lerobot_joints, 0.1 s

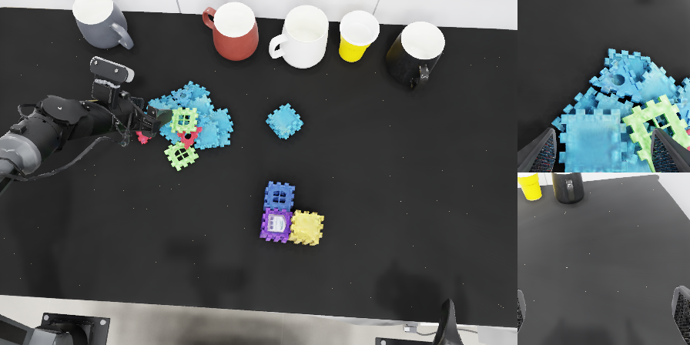R joints -4 -2 -30 -6 64 6, 97 -330 201, 89 -13 -44, -15 -99 -2, 100. L joints -4 105 -61 -58 28 64, 429 200 44, 49 -43 -76, -39 -88 25, 66. Camera 98 -28 798, 28 2 -96, 8 -100 0
{"right_j1.pos": -3.6, "right_j2.pos": -2.1, "right_j3.pos": -30.1, "right_j4.pos": -6.1, "right_j5.pos": 64.4, "right_j6.pos": 6.5, "right_grip.pos": 100, "left_j1.pos": -3.7, "left_j2.pos": 104.9, "left_j3.pos": -60.9, "left_j4.pos": -57.9, "left_j5.pos": 28.3, "left_j6.pos": 64.0, "left_grip.pos": 66}

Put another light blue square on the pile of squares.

{"right_j1.pos": -3.6, "right_j2.pos": -2.1, "right_j3.pos": -30.1, "right_j4.pos": -6.1, "right_j5.pos": 64.4, "right_j6.pos": 6.5, "right_grip.pos": 100, "left_j1.pos": -3.9, "left_j2.pos": 108.4, "left_j3.pos": -61.3, "left_j4.pos": -64.4, "left_j5.pos": 26.3, "left_j6.pos": 70.7, "left_grip.pos": 67}
